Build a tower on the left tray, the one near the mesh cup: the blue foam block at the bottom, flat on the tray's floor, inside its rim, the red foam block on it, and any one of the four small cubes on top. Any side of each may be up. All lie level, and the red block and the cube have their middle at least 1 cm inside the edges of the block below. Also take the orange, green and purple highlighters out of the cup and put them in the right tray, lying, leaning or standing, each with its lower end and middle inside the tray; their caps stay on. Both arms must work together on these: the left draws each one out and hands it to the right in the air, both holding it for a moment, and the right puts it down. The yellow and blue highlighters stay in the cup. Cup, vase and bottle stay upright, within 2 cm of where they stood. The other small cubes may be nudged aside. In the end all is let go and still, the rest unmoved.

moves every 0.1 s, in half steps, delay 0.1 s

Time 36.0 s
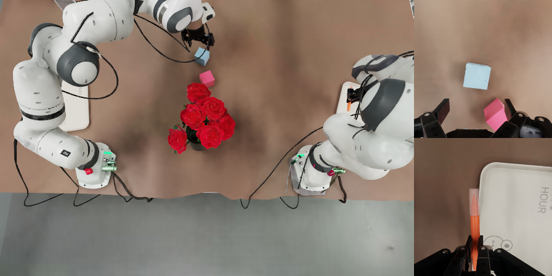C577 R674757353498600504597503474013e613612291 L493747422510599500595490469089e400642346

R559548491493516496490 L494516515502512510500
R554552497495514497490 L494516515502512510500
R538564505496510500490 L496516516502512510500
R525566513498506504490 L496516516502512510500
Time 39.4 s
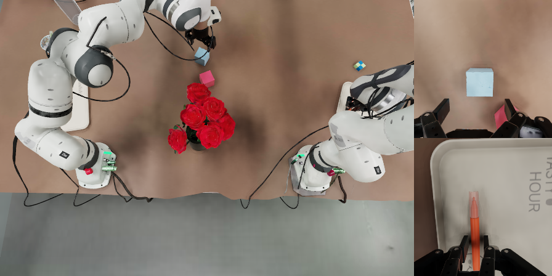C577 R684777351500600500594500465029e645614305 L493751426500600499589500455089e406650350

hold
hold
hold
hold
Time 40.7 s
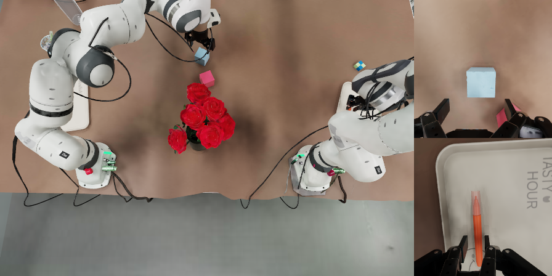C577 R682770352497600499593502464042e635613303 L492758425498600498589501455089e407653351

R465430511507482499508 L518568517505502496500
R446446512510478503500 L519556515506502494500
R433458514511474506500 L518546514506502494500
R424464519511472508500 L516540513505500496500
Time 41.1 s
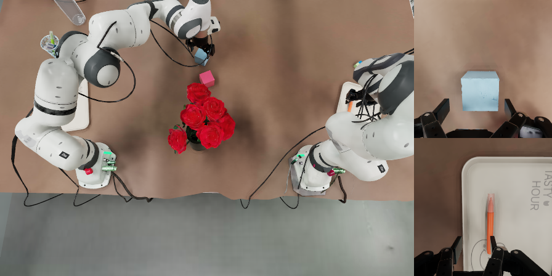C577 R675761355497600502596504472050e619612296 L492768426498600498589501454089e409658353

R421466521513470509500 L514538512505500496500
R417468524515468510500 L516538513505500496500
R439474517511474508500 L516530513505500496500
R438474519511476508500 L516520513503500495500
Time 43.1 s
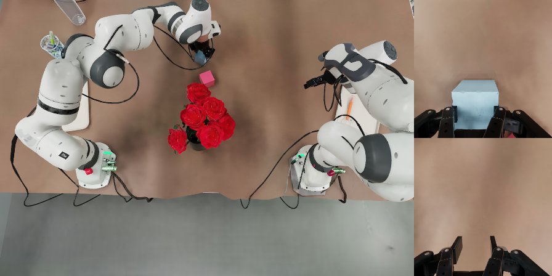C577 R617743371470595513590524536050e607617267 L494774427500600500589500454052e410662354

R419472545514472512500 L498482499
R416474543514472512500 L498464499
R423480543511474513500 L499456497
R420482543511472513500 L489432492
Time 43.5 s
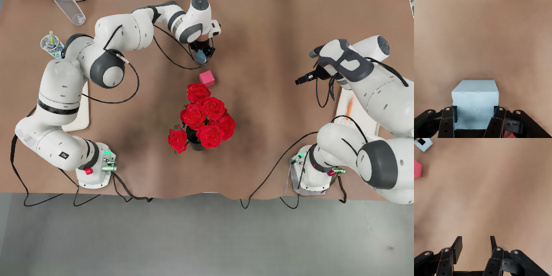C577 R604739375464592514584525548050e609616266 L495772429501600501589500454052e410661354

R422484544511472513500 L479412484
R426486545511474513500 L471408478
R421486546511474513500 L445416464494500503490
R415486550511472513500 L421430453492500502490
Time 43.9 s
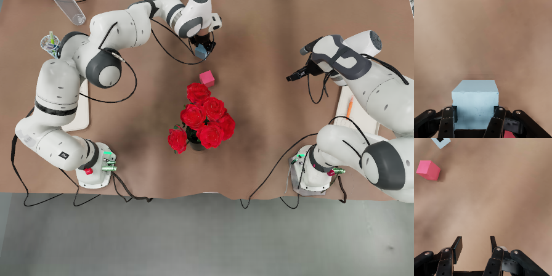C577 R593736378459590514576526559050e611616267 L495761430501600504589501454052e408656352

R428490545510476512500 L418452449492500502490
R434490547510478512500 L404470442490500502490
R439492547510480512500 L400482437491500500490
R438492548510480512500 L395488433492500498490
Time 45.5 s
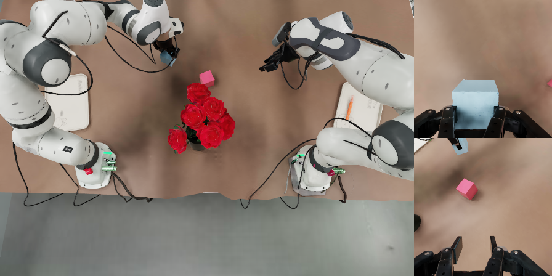C577 R561728387446584507548524584050e615612282 L449756416498600501589502454052e385627337

R460504549511490508500 L421486444
R460504549511490508500 L417486444
R459504551512490507500 L415486443
R454502552512488507500 L407488441
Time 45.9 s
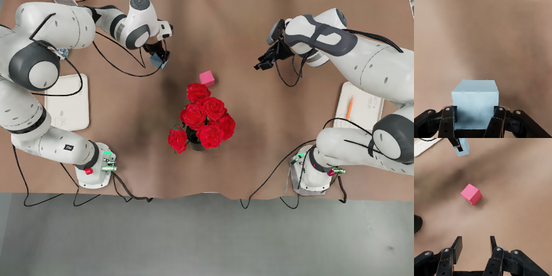C577 R554726389444583506542523588050e615612286 L438756412498600500589502454052e381622332

R463504548510490507500 L422488447
R463504548510490507500 L417488447
R464506551511490506500 L416486446
R460506553512488507500 L406488443
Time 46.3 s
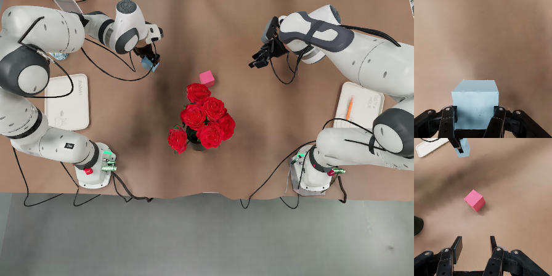C577 R548725391442581504537521591050e616612290 L427756408499600500589501454052e377619326

R467508548511490506500 L420488450
R469508549511490506500 L417488451
R469510549512490504500 L414488449
R465508552512490504500 L406488447
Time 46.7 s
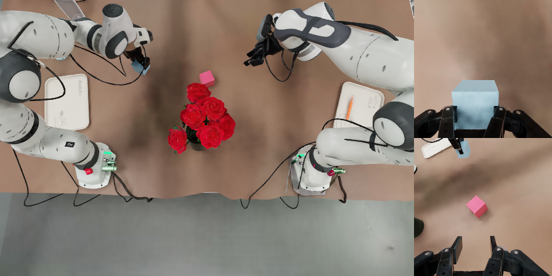C577 R542724393440580503531519593050e616612294 L416755404499600500588501453052e374616320

R472510548510492503500 L421488453
R472510548510490503500 L419488452
R474512549510490503500 L417488451
R470512552512490504500 L408490447
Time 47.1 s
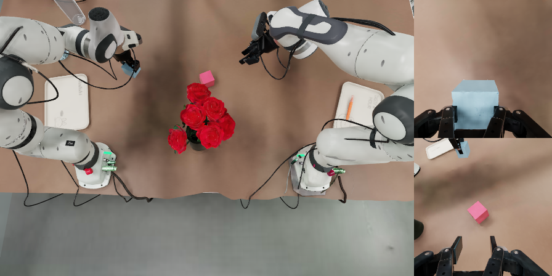C577 R537723394439579502526518595050e616612298 L404755400499600499588501453052e372614315

R476512549510492503500 L423490454
R476514549510492503500 L421490453
R476512549511492501500 L419488452
R471512550512490502500 L410490447
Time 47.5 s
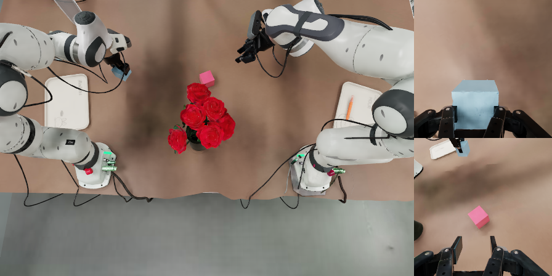C577 R533722396438579501522516596050e616613302 L392755396499600499588501453052e369613309

R476512549510492503500 L427490454
R476514549510492503500 L425490453
R478514550510492503500 L423490452
R475514550512492504500 L414492449
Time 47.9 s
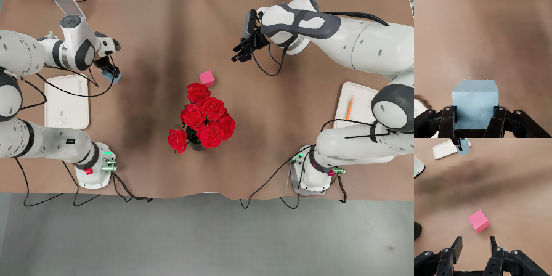C577 R528722397438578500518514597050e616613305 L381755392499600499588501453052e367612304

R481514549510494503500 L429492455
R481514549510494503500 L427492454
R481514549510494503500 L425492453
R478514550512494504500 L415492450
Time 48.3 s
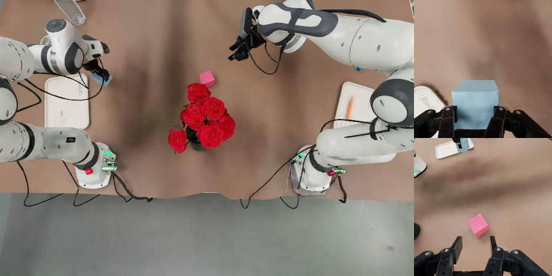C577 R525722398437578499514512598050e617614308 L369754388499600499589500454052e366611299

R482514547510494503500 L431492456
R482516547510494503500 L426492456
R483516550510494503500 L423492454
R480516550510494503500 L413494451
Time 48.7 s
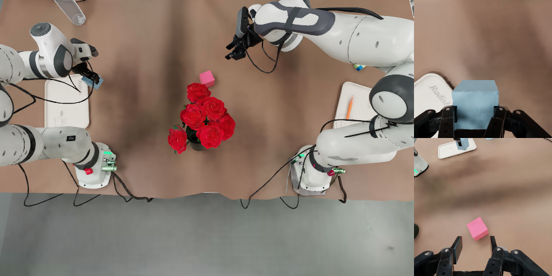C577 R521721399437578499511510599050e616615311 L358754384500600499589499454052e364611296

R485516549510496503500 L428494457
R484516546510496503500 L428494457
R484516546510496503500 L426494456
R483516548510496503500 L416496453
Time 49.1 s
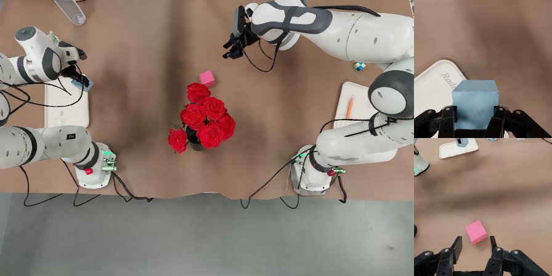C577 R518721400437578498508509599050e616616314 L346754380500600499589499454052e363611293

R486516547510498503500 L432496457
R486516547510498503500 L431498456
R486516547510496503500 L431500456
R486516547510496503500 L426500456
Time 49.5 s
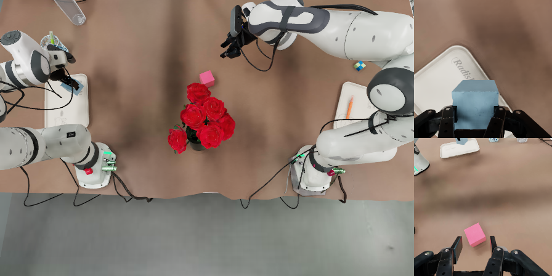C577 R516721401437578498506507600050e616616316 L335754376500600499589500454052e361611292

R485516549510496503500 L430524458
R485518549510498503500 L439542461
R489518546509498505500 L459548467
R492518545507498504500 L477558474
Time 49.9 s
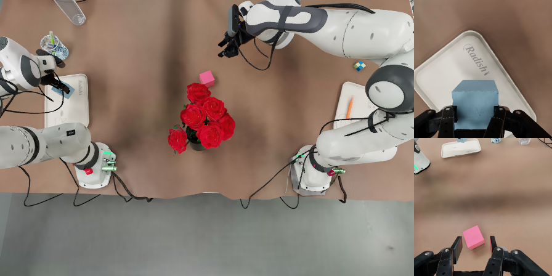C577 R513721402437578498503505600050e616617318 L324757372500600501589500455052e359611294

R494518545507498504500 L490558481
R496516546508500502500 L497556485
R497516544508500502500 L499552486
R498516542508500502500 L502536488
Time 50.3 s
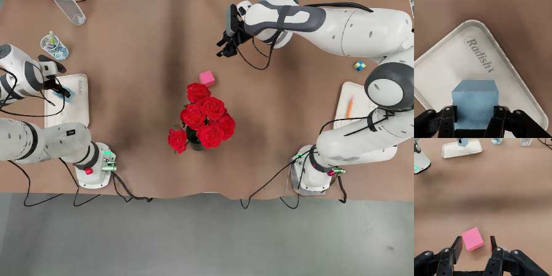C577 R512721403437577498502504600050e616618319 L322764371499600500589501454052e357612301

R498518542507500504500 L506530489
R498518542507500504500 L508524493
R497518544507500504500 L508522493
R497518544508500502500 L510516494
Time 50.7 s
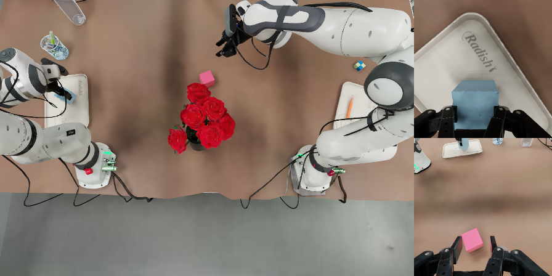C577 R511721403437577498501504600050e616618320 L321768371499600500589501453052e355612306

R497518544508500502500 L510518494
R495518543508500502500 L512518495
R495518543508500502500 L511520497
R497518544507502504500 L512518495
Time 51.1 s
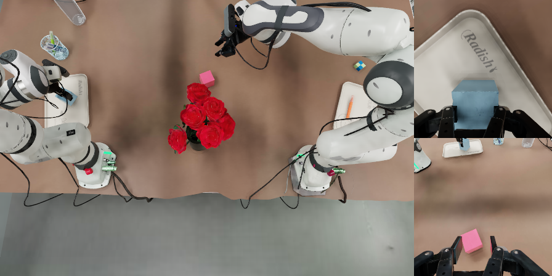C577 R510721403437577498500503600050e615618320 L321770371499600500589501454052e355613309

R500518543505502503500 L509512496
R502518542505502503500 L509508496
R504516543505502503500 L509504496
R505516541505502503500 L508502498
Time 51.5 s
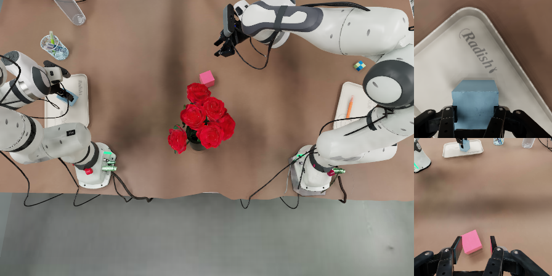C577 R509721404437577499500502600050e615619322 L322772370499600500588501453052e354613311

R503516536 L510500498
R504514527 L509500496
R505508516 L507500495
R503502506 L506500494
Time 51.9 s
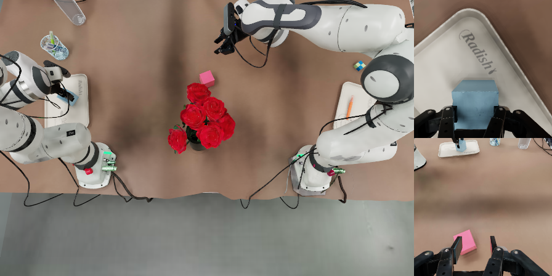C577 R510724408436577500501501600050e616620325 L322772371500600500589501454052e355613311

R503496499 L506500494
R502494496 L503500495
R503494495 L503500495
R504496493 L502500496
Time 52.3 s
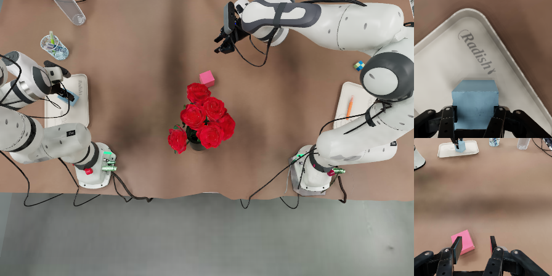C577 R510724409435576500501500600050e616621326 L322772370500600500589500454052e355613311

R504496493
R504496493
R504496493
R504498493
R504500493
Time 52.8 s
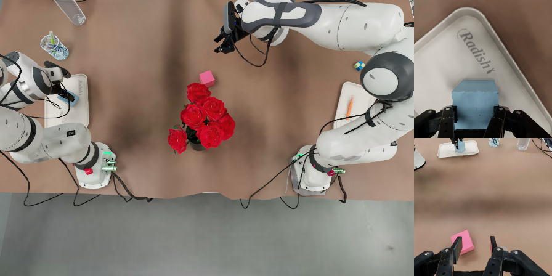C577 R510723409435576501501500600050e616621326 L323772370500600500589500454052e355613311

R504502493
R504504493
R503502495
R502502496
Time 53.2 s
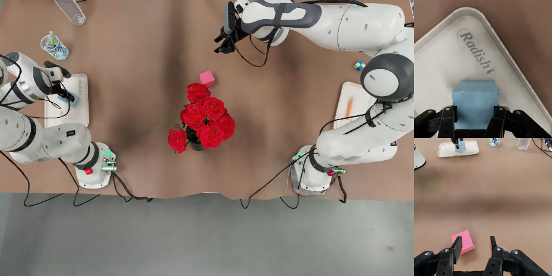C577 R510724409436577501500500600050e616621325 L323772370500600500589500454052e355613311

hold
hold
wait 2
L500498500500500500538
L500498500500500500538
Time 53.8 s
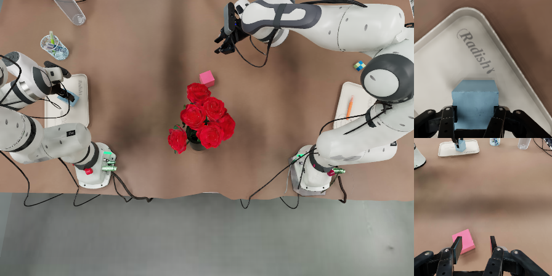C577 R510724408436577500500500600050e616620325 L323772370500600500589500454052e355613311

L500498500500500500538
L500498500500500500529
L500478500500500500520
L501456498500500500510
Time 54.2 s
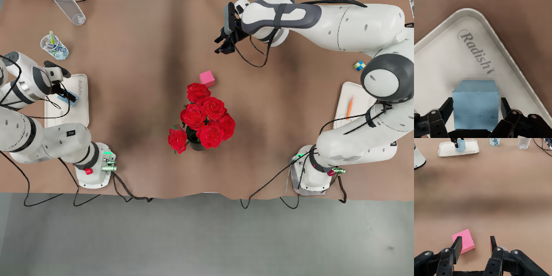C577 R510724408436577501501500600050e616620325 L323772370500600500589500454088e355613308

L500416500
L496382503
L484376517499500502500
L473384529501502503500
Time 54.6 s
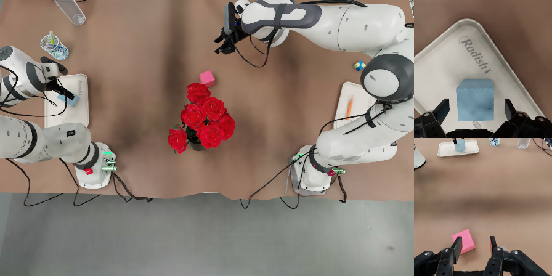C577 R510724408436577501501500600050e616620325 L324760372502600501588499453089e357611299

L461408547498502504500
L453434559497506505500
L451454562494506506500
L449466570493508505500
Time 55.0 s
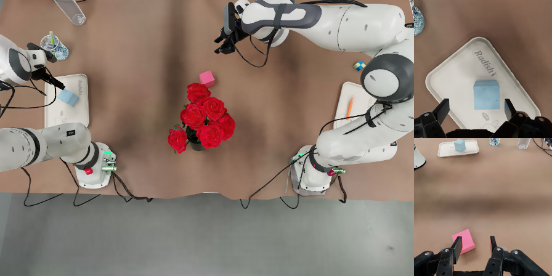C577 R510724408436577501501500600050e616620325 L320747379501600504587501451089e360611290

L449474579491510504500
L448476588492510502500
L460488571492508502500
L459492576490508502500
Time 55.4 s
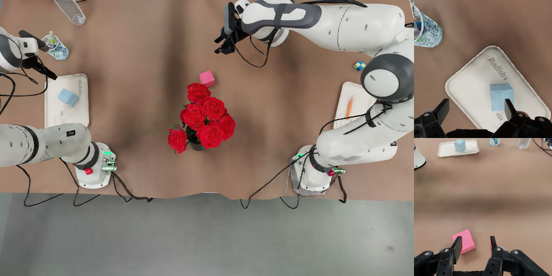C577 R510724408436577500501500600050e616620325 L315740389500600504585503447089e358611295

L458492579491508500500
L452488590493508501500
L459494573493506501500
L457498577493506501500
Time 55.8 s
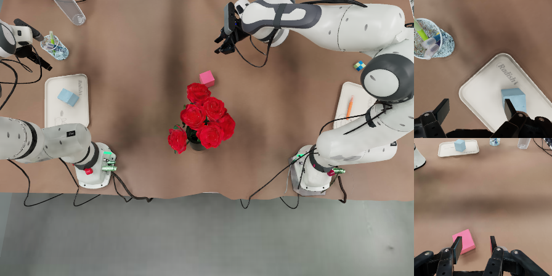C577 R510724408436577500501500600050e616620325 L310737399499600504583503444089e357612303

L457500581493508501500
L452498590493508501500
L458502575493506501500
L456506578493506501500
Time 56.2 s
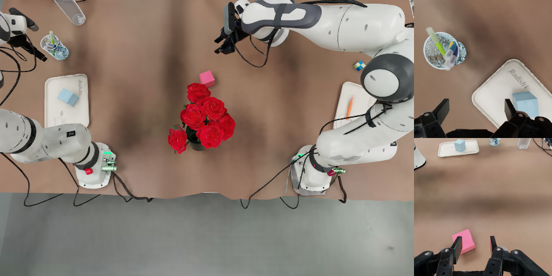C577 R510724408436577500501500600050e616620325 L305733409499600505580503441089e355613311

L456510583493508501500
L450508593493508501500
L459512578491506500500
L458516575491506500500
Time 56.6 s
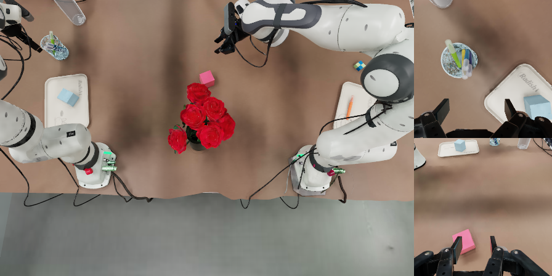C577 R510724408436577500501500600050e616620325 L301731420499600505578504438089e353616319

L460520571493506501500
L461522570493506501500
L463522562493504501500
L465524552493504501500
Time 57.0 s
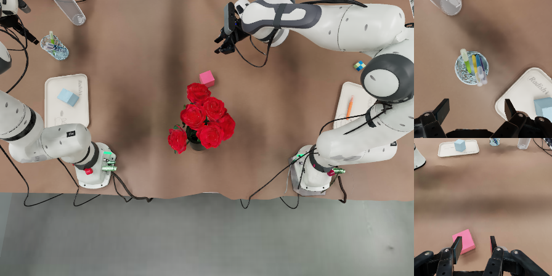C577 R510724408436577500501500600050e616620325 L297730428499600505576504435089e352619327

L471526537493502501500
L474526532494502499500
L477526526494500499500
L477524526494500499500
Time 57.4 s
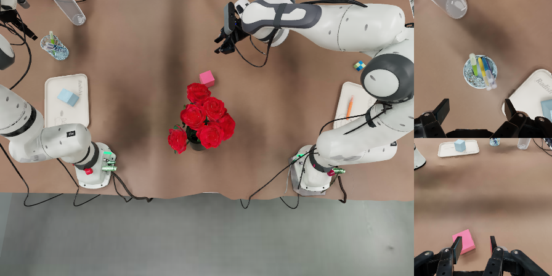C577 R510724408436577500501500600050e616620325 L295730433498600505575504434089e351621331

L478526524494500499500
L478526524494502499500
L478528524492502498500
L480528521492500498500
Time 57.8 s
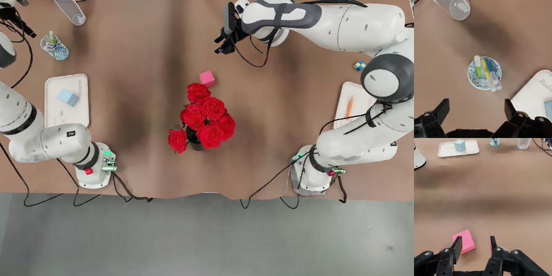C577 R510724408436577500501500600050e616620325 L294730436498600504574505433089e350622334

L483528516495500497500
L484530512495500497500
L487528507495498497500
L488528505494498499500
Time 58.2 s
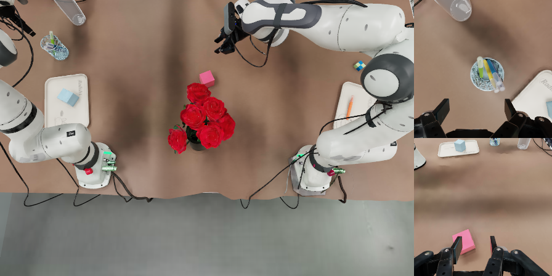C577 R510724408436577500501500600050e616620325 L293730437498600504574504433089e349624335

L488528505494498499500
L490526506
L491518504
L494510503
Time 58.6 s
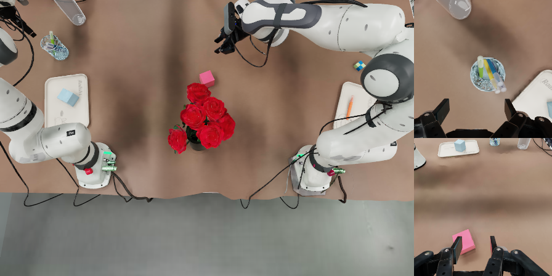C577 R510724408436577500501500600050e616620325 L292733438499600502574502433089e348625337

hold
L500494500
L502492496
L500494496
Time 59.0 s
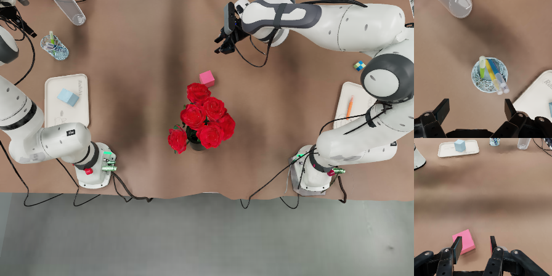C577 R510724408436577500501500600049e616620325 L291734438499600502574502433089e347626339

L501496494
L501498494
L501498494
L501498494
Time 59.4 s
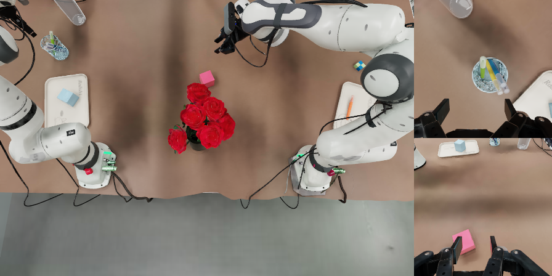C577 R510724408436577500501500600049e616620325 L291734439499600502574502433089e347626339

L501498494
L501498494
L503498495
L503500495
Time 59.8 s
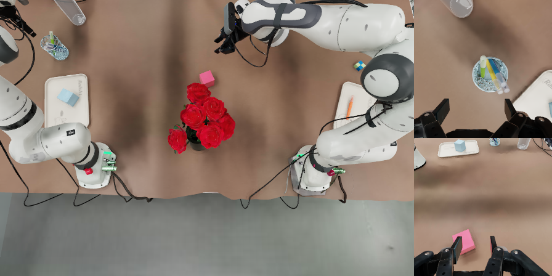C577 R510724408436577500501500600049e616620325 L291733438499600502574502433089e347626338

L503500495
L504502497
hold
hold
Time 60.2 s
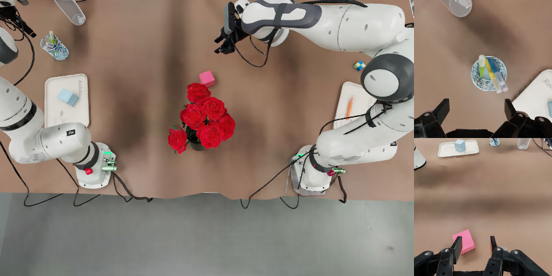C577 R510724408436577500501500600049e616620325 L291733437499600501574502433089e348626338

hold
hold
hold
L510508515500504500460
L522518527501508498460
